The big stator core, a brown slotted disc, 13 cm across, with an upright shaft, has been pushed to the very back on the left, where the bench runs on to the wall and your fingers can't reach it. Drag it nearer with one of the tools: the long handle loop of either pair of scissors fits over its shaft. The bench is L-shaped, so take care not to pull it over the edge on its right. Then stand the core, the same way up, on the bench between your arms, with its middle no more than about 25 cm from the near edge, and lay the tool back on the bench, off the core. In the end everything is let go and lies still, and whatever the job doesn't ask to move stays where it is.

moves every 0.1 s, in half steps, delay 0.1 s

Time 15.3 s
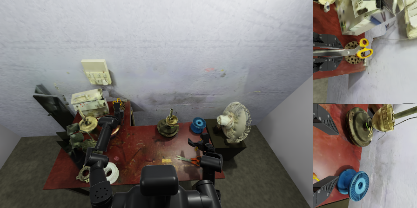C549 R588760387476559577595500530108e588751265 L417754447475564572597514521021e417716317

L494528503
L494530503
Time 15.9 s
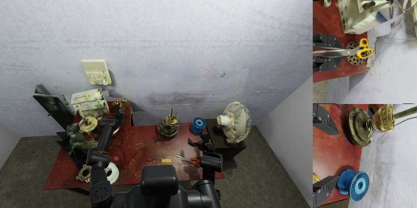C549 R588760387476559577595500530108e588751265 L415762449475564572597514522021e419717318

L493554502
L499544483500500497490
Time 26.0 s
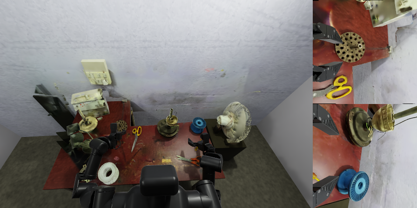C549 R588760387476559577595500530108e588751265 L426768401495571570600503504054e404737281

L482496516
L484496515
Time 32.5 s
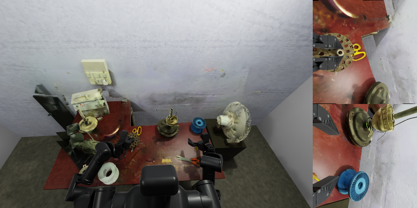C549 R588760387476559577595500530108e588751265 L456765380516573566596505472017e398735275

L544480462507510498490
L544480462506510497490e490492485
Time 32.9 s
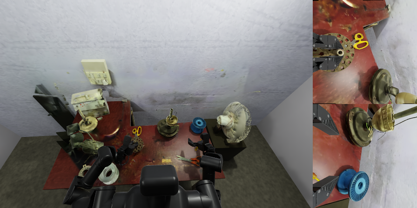C549 R588760387476559577595500530108e588751265 L465765370522573565593504464017e397735271

L547482461507512498490
L548484460506512497490
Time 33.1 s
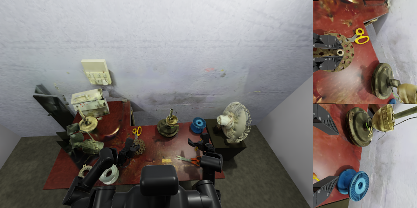C549 R588760387476559577595500530108e588751265 L471765363525573564591505459017e397735269

L548482460504512498490
L548486460504510498490
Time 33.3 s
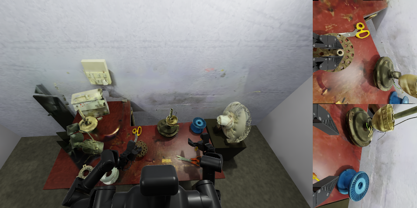C549 R588760387476559577595500530108e588751265 L474765360527573563590505456017e397735268

L545488463506510497490
L530488479506506497490
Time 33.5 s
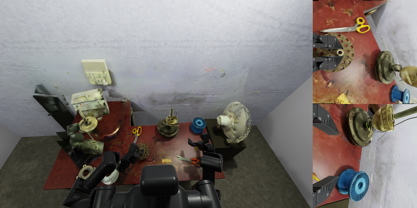C549 R588760387476559577595500530108e588751265 L479765355530573562588505452017e398736267

L521498489
L517508494506500497490e498500487
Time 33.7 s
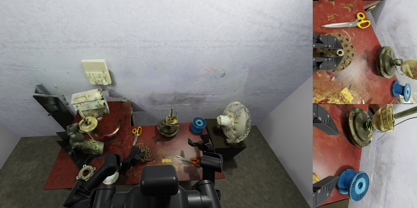C549 R588760387476559577595500530108e588751265 L481767352531572562587506451017e398737265

L522512488503504497490e497498486
L519504491
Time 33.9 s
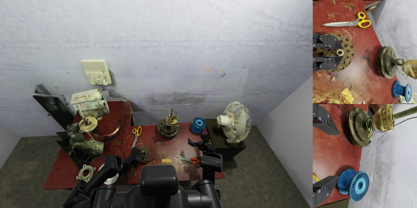C549 R588760387476559577595500530108e588751265 L483769351531572562586506450017e398737264

L510500501
L507498507506498497490
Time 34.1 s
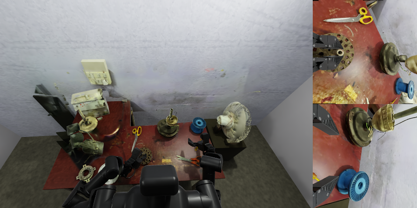C549 R588760387476559577595500530108e588751265 L484771349532573561586505449017e398737263

L507498504
L507496504
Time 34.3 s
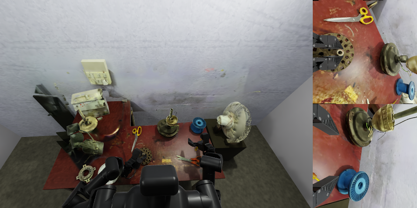C549 R588760387476559577595500530108e588751265 L484772349532572562586506449017e398737262

L506502503
L504506501
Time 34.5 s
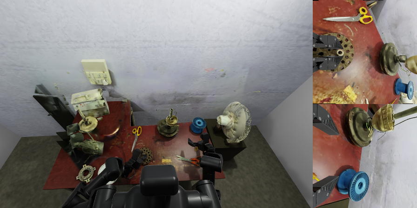C549 R588760387476559577595500530108e588751265 L485772350532571563586506449017e398737261

L504510498
L501508499
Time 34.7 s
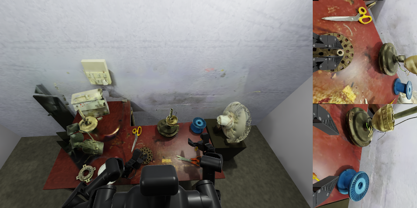C549 R588760387476559577595500530108e588751265 L485772350533570563586506450017e398737261

L498508496
L498508496
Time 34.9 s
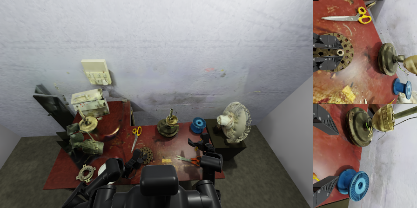C549 R588760387476559577595500530108e588751265 L485772350533570564586506450017e398737261

L498508496
L498508496
L498508496
L498508496
L498508496
L498508496497500500534
L498508496497500500534
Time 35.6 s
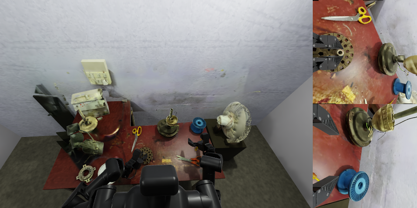C549 R588760387476559577595500530108e588751265 L485773350533570563586505449020e398737261

L499504499500500500529
L500500500500500500512
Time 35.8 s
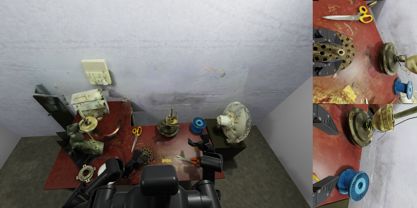C549 R588760387476559577595500530108e588751265 L486773349533571563586505449047e398737260

hold
L497500503
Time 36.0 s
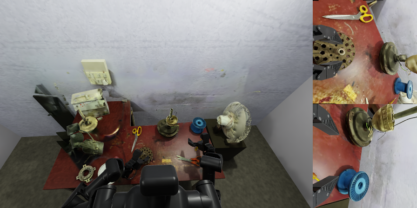C549 R588760387476559577595500530108e588751265 L486774349533571562586505449049e398737260

L496498504
L497498503
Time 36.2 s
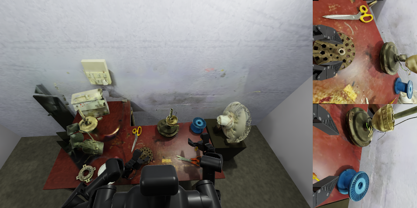C549 R588760387476559577595500530108e588751265 L486774349533571562586505449050e398737261

L494476497500500500505
L491452492500500500505
L483420492504498501511
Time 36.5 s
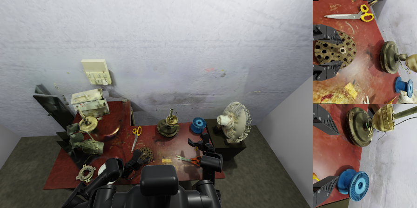C549 R588760387476559577595500530108e588751265 L485770347534572561586503448053e398736261

L483402486504498501509
L484412494507498501510
